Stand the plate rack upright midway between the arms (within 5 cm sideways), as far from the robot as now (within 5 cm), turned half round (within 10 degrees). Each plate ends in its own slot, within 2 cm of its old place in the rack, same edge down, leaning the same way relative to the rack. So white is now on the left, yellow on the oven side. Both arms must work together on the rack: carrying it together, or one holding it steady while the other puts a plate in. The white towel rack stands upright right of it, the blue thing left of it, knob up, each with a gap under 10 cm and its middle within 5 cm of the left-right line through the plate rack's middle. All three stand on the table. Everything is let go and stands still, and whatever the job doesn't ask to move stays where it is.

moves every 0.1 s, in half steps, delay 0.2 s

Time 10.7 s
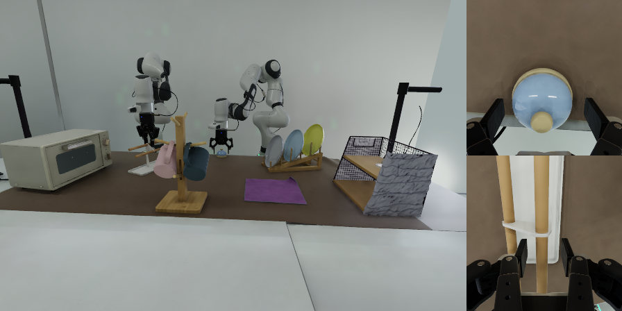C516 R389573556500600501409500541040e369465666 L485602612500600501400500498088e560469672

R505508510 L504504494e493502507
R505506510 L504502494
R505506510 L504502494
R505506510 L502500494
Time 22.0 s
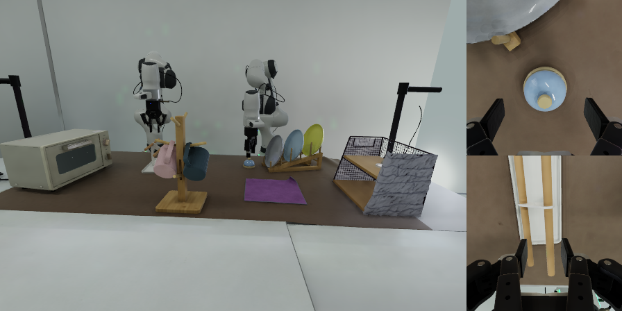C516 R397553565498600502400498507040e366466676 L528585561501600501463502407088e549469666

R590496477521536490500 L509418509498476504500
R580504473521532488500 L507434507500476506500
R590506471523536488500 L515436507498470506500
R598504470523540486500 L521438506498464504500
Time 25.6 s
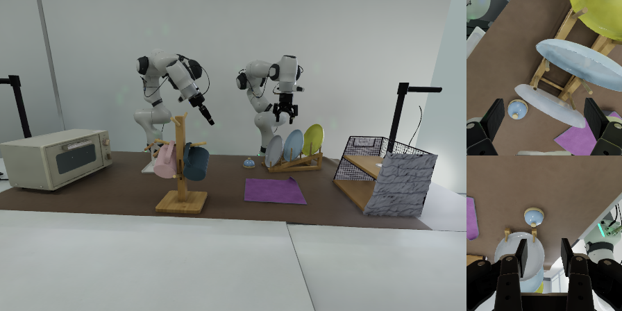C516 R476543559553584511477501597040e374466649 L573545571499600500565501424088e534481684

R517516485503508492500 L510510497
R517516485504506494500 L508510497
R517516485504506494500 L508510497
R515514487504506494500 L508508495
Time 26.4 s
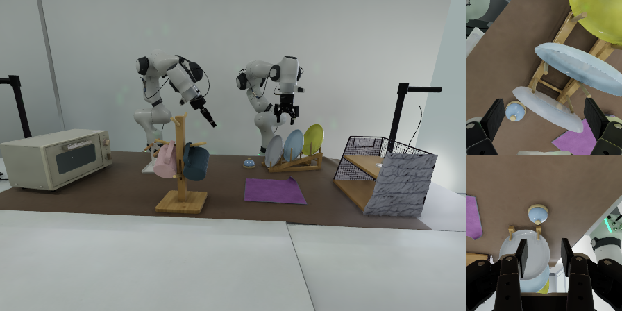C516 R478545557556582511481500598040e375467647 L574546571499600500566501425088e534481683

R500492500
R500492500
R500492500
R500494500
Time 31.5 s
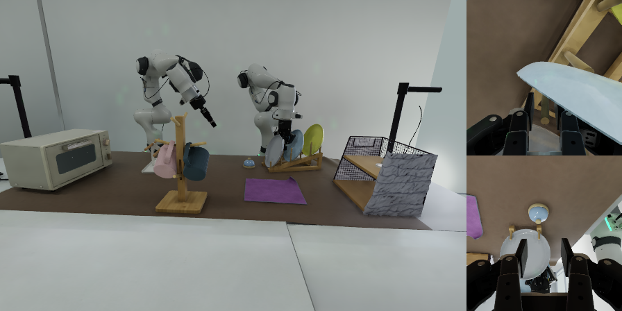C516 R478545557556582511481500598040e375467646 L575580571500600500566500425011e536477679

L500500500500500500491
L500500500500500500491
L500500500500500500491
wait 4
L500488500
L500478500
L500456500500500498491
L500434500
L502410500498498494491
L508392499495498492491
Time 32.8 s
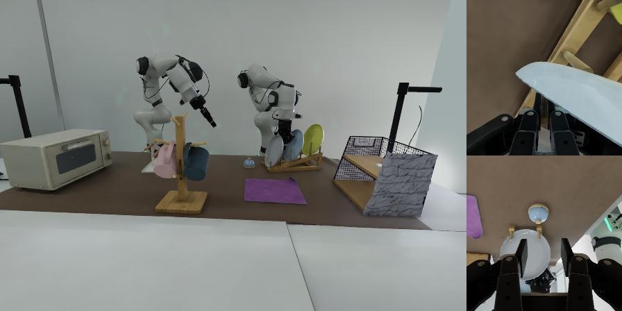C516 R478545557556582511481500598040e375467646 L573579571499600501565501424009e536478680

L516386503493506489491
L523384508493514487491
L527404514493526487491
L527422516493536489491
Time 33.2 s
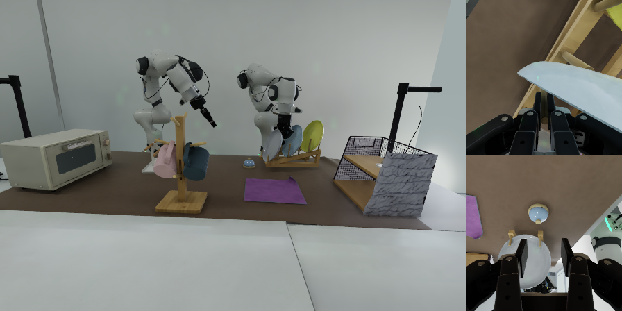C516 R478545557556582511481500598040e375467646 L573569570499600500563501422010e536479681

L526442518495546490491
L524454518495550492491
L521460516495552492491
L523464514495554492491
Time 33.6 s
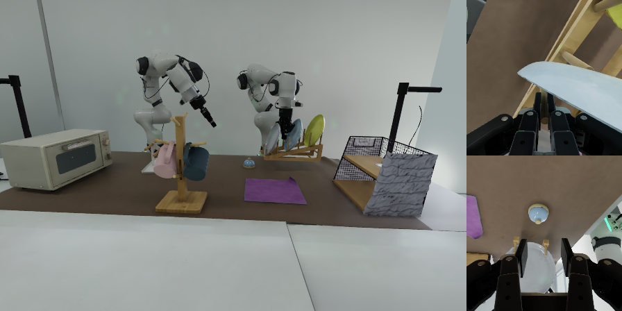C516 R478545557556582511481500598040e375467646 L575564572500600499545499411010e537480685

L525468514495554492491
L525470512494554495491
L527472508494554495491
L528472502494554495491
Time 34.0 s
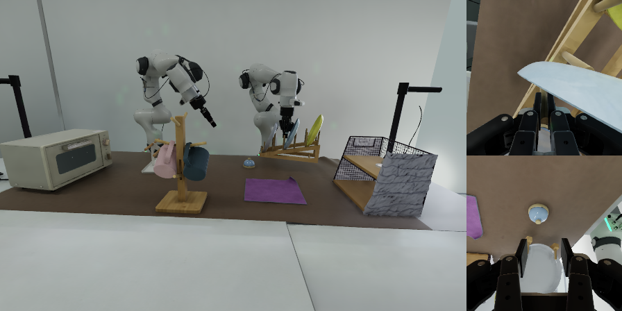C516 R478545557556582511481500598040e375467646 L577563573499600499518499402010e540480687

L528472498493556493491
L527472492493556493491
L527474488494556495491
L527476484494554495491
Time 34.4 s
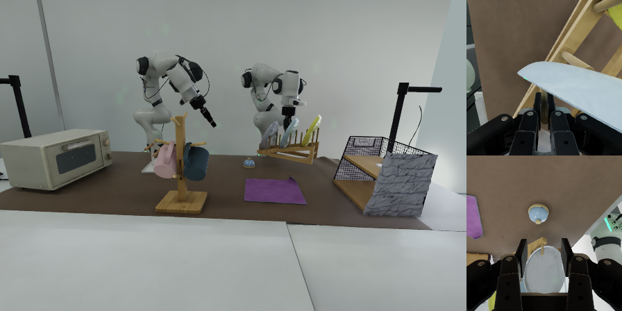C516 R478545557556582511481500598040e375467646 L579563574498600498489498401010e545479689

L526478480494554496491
L526478476496554496491
L526478472496554496491
L524474470496554494491
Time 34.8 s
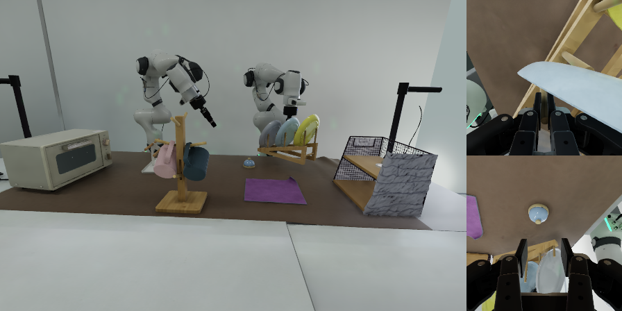C516 R478545557556582511481500598040e375467646 L581563573497600497457496410010e550478689

L523472466496554494491
L523468464496556496491
L521468460496556496491
L521468460496554496491
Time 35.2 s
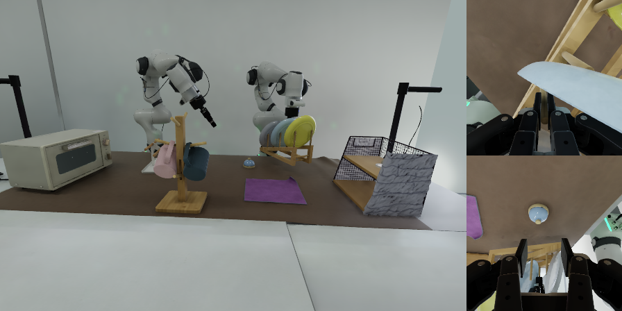C516 R478545557556582511481500598040e375467646 L582564571497600498436496423010e554476687

L519470458496554496491
L519470456496554496491
L516470455496554496491
L514470455496554496491
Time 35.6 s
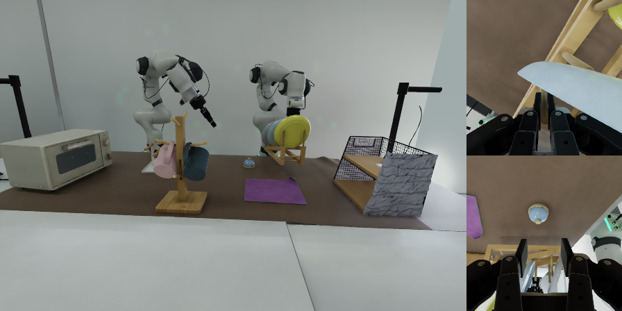C516 R478545557556582511481500598040e375467646 L583564567495600498417495445010e559473683

R504500502 L512470453498554496491
R510500501 L512470453498554496491
R520502500 L510470451496554494491
R528502500 L508470451496554494491
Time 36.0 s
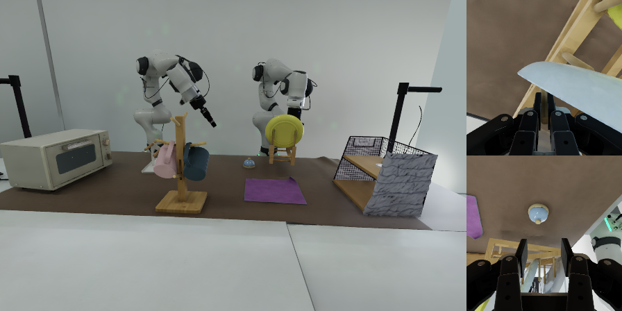C516 R478545557556582511481500598040e375467647 L582564563494600499405494471010e563471679

R542504497 L506470451496556496491
R554504494 L504470452498556496491
R569508488 L502470452498554496491
R581512485 L500470452498554496491
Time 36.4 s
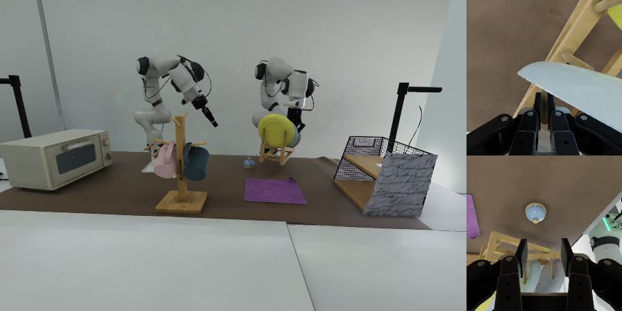C516 R482544559555583511481500598040e376467646 L581563557494600500400494504010e567469673

R595514484 L498472452496554496491
R603516484 L496472454496554496491
R607516483 L494472454496554494491
R607516485 L492470456498554494491
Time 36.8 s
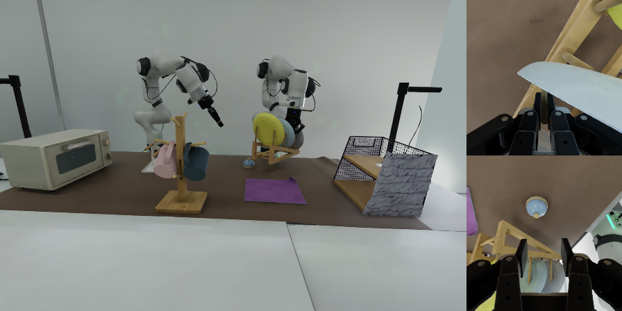C516 R490545560555583510481500598040e377468642 L578563553493600501404493528010e570467668

R583514483 L499470464498538494491
R577514484 L499470466498536496491
R571512484 L499470468498536496491
R563512485 L502470474498530496491
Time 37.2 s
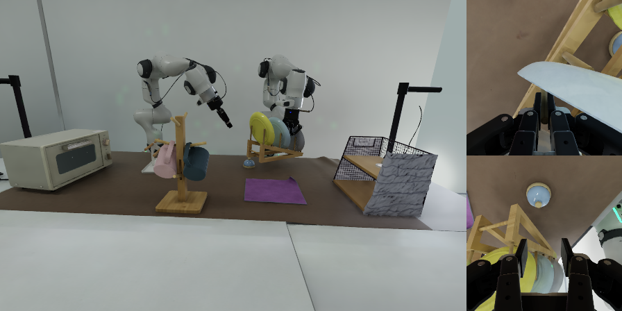C516 R501546560555583511480500598040e381471635 L574563548494600502415494552010e571466664

R561512489 L502470476498528496491
R557512487 L502470478498526496491
R555512487 L504470480498524496491
R547512488 L507470481498516496491
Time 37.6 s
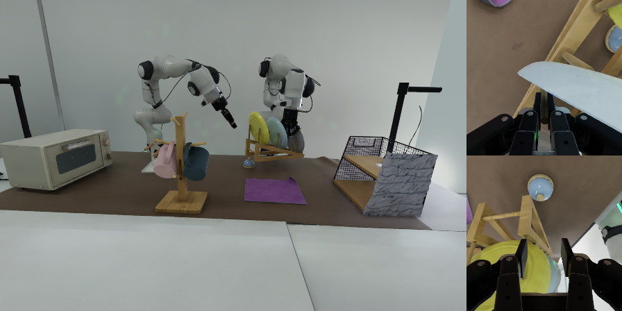C516 R507546560555583511480500598040e383473632 L572563546494600503424494565010e572466661

R545514488 L509470483498514496491
R543514488 L507470483498514496491
R545514488 L507470483498516496491
R539514489 L509472483498512496491
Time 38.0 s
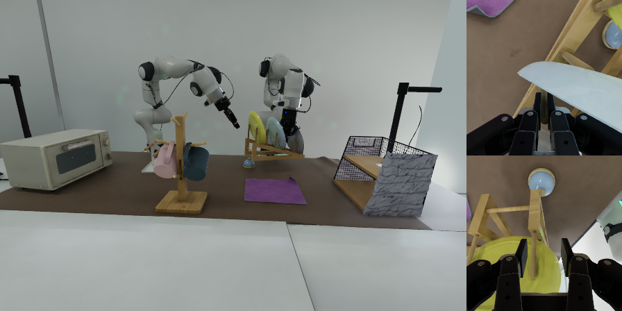C516 R509546560555583511480500598040e384474630 L571563545494600503429494570010e572466660

R539514489 L511472485500510496491
R537516489 L511472485500508496491
R533516489 L513470485500506496491
R531514489 L513470487498504496491
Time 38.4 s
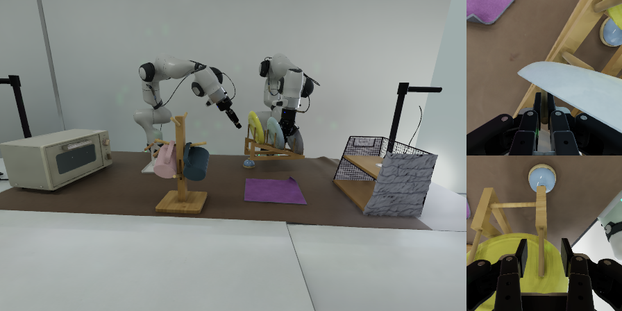C516 R512546560555583511480500598040e385475629 L570564544494600503434494574010e572466659

R527514490 L513470489
R525514490 L515470491
R525514490 L515470491
R525514490 L515470491
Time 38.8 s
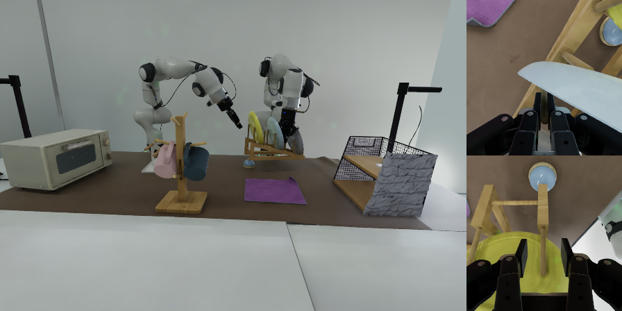C516 R512546560555583511480500598040e386475628 L569564544494600503434494575010e572466659

R521514490 L514474495
R515510493 L508480499
R507506493 L502488504
L498496504
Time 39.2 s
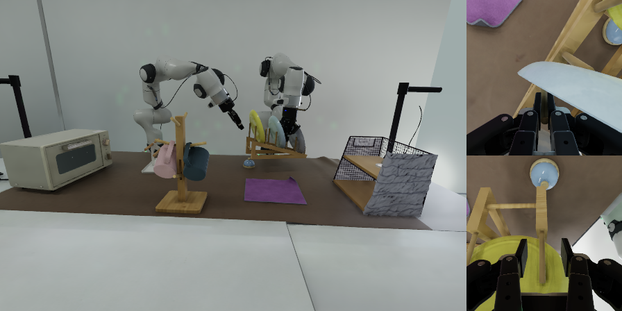C516 R515548559556582511481500598040e387476626 L571560542495600502435496576010e573466658

R498496500 L498500506
R496494502 L498500504
R496496504 L498500504
R494498504 L498500504
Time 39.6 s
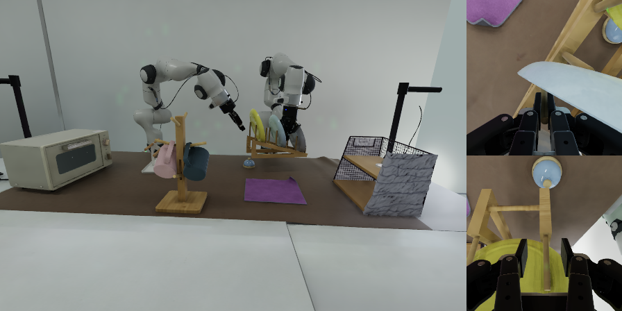C516 R516548558557582511481500598040e387477625 L571560542496600502435495576010e573466658

R494500504 L498500504
R494500504 L498500504
R494500504 L498500504
R494500504 L498500504
R494500504 L498500504
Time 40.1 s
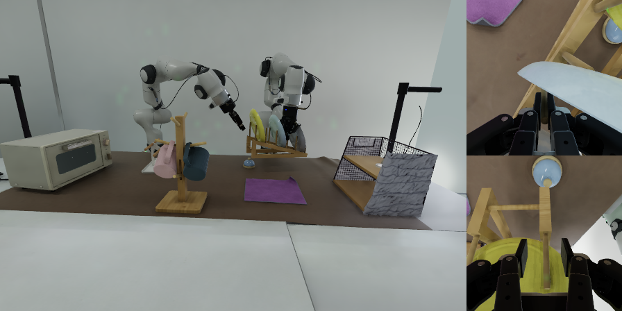C516 R516548558557582511481500598040e387477625 L571560542496600502435495576010e573466659

R494500504 L498500504
R494500504
R494500504
R494502504
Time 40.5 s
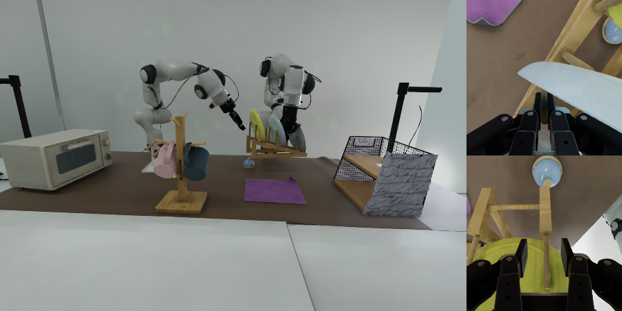C516 R516548558557582511481500598040e387477625 L571560543495600502434495575010e573466659

R494502502
R494502502
hold
hold
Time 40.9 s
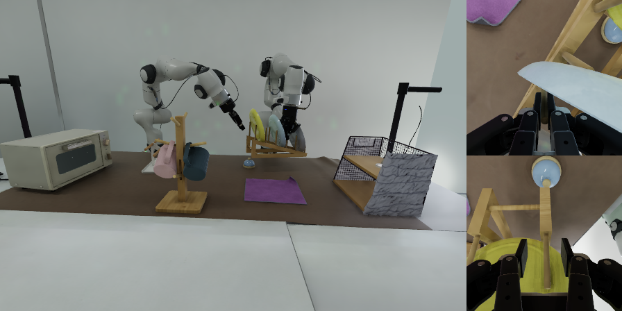C516 R516548558556582511481500598040e387477626 L571560543495600502434495575010e573466659

hold
hold
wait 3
R508506501500500500514
R514512503498500500514
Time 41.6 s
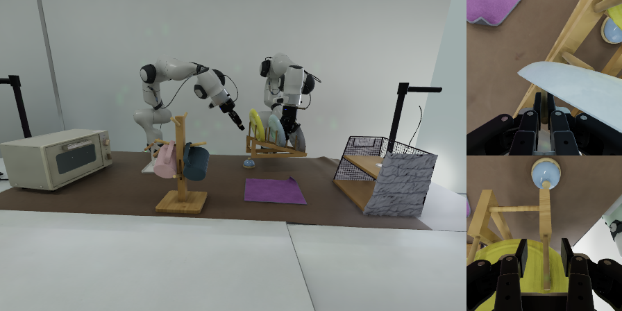C516 R515548558556582511481500598040e387476626 L571560543495600502435495575010e573466659

R529528508498500500513
R541542509
R551550508
R554554502
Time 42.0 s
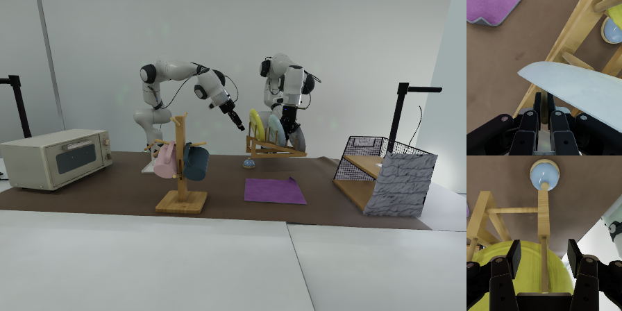C516 R516550560555583511481500598054e388477626 L571560543496600502435495575010e573466659

R550552496
R541540491
R537532489
R535526489
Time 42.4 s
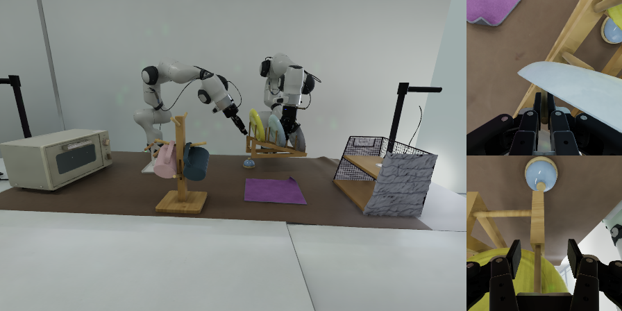C516 R520557562555583511481500598054e390478624 L571560543496600502435496575010e573466659

R537522489
R537522489
R539522489
R539524489
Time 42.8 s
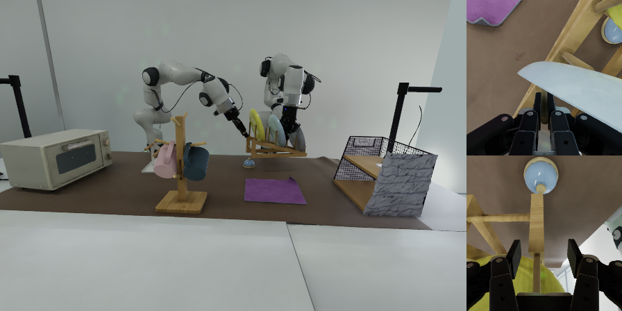C516 R521560562555583511481500598054e391480623 L571560543496600502435496575010e573466659

R539522487
R535516487
R533512485
R531508485
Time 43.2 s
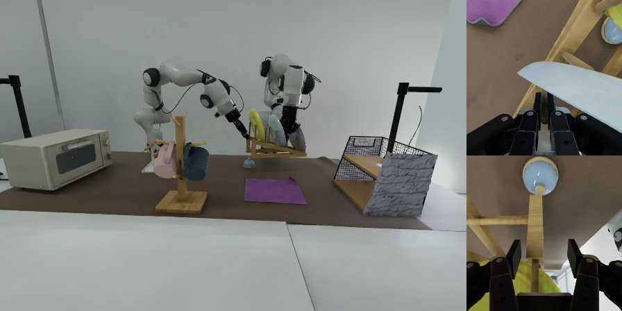C516 R522562563555583511481500598054e392480622 L571560543496600502435496575010e573466659

R531506485
R531506485
R527506488
R519506490
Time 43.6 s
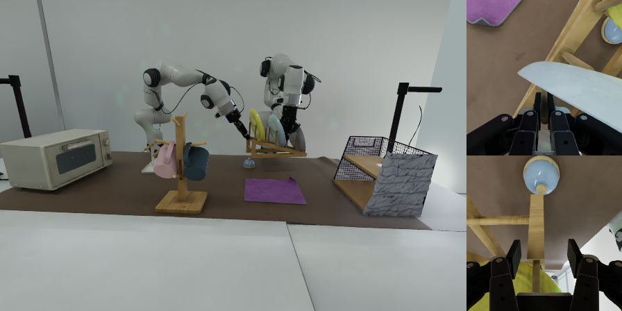C516 R524562562555583510481501598054e393481621 L571560543496600502435496575010e573466659

R511504493
R504500496
hold
R496496502
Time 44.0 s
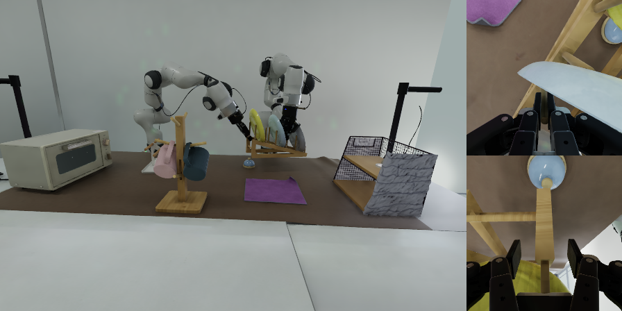C516 R527563560556582510481501598054e395483619 L571560543496600502434496575010e573466659

R494496504
R494498504
R494498504
R494498504
R494498504
R494498504
R492498505
R492498505
R492500505
R492502505
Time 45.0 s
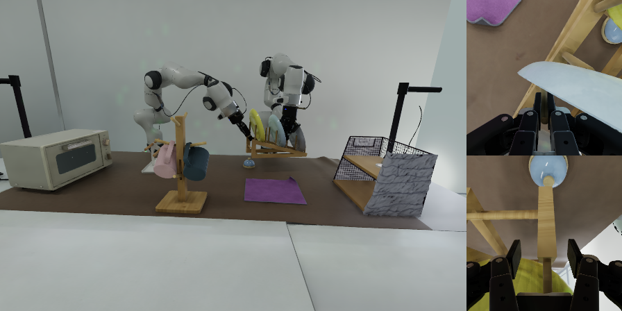C516 R527562560557582510481501598054e395483619 L571560543496600502434496575010e573466659

R494504502
R494502502
R496502500
hold
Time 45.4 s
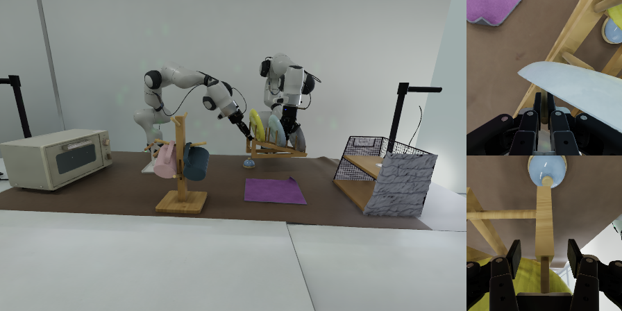C516 R527563561556582510481501598054e395483620 L571560543496600502434496575010e573466659

hold
hold
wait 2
R500498500500500500460
R500498500500500500460
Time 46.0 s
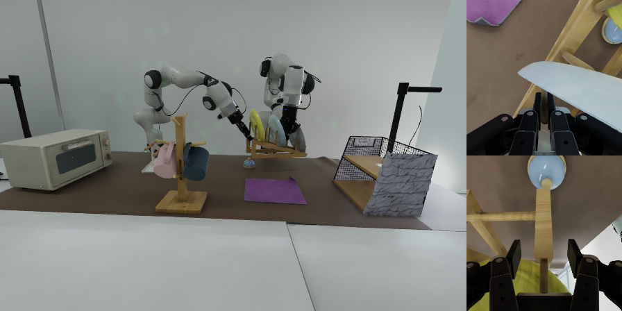C516 R526563561556582510481501598054e394483620 L571560543496600502434496575010e573466659

R500500500500500500460
R500500500500500500466
R500500500500500500482
R500500500500500500482
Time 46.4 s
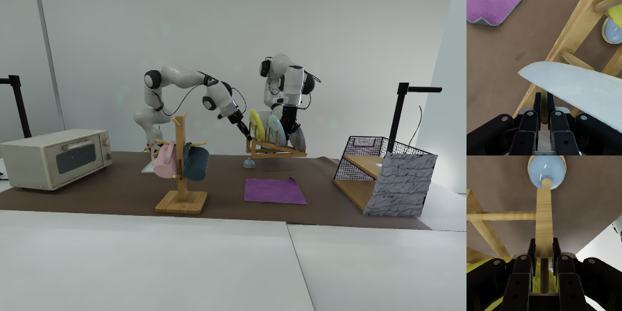C516 R526563561556582510481501598019e394483620 L571560543496600502434496575010e573466659

R500500500500500500482
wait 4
R490500501 L492500501
R482500501 L482500499
R462500501 L464500501
R446500502 L448500502
R424500506 L426500506
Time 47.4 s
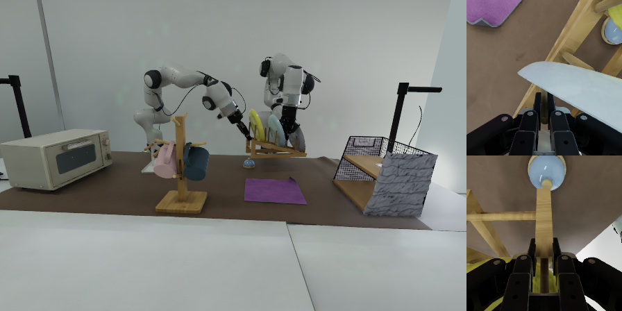C516 R525563561555583509481501598019e393482621 L570560543496600502435496576010e573466659

R408498507 L410502507
R398498508 L398502508
R395496511 L394504509
R410496509 L410504509502500504491
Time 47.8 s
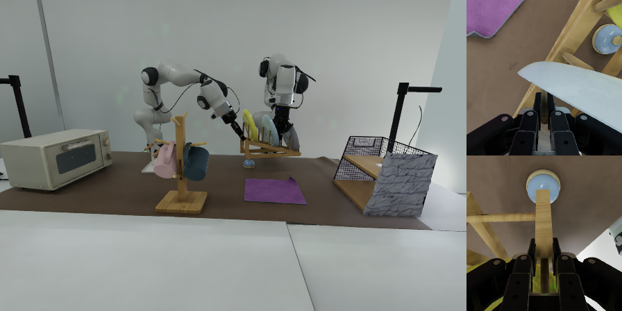C516 R514563561555583510482500598019e388478625 L559559543498600501434497575010e571466659

R411496511 L410504509
R408494509 L408502509
R418494509 L418502507
R414492507 L414502507
